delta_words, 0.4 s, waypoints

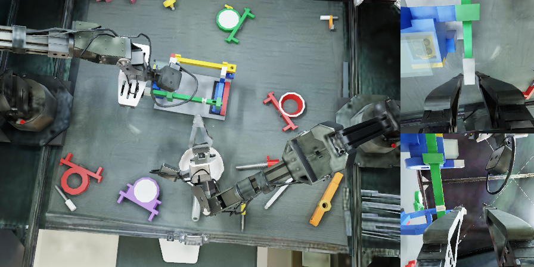R -4 870 240, -18 -26 95, -2 -96 -27, 28. L -160 909 332, -1 100 -1, -17 -1 -99, 16. Camera 1031, 0 97 23, 100 0 0

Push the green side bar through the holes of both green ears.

R right 0 open 1 L right 2 down 1 tipaway 0 close 16
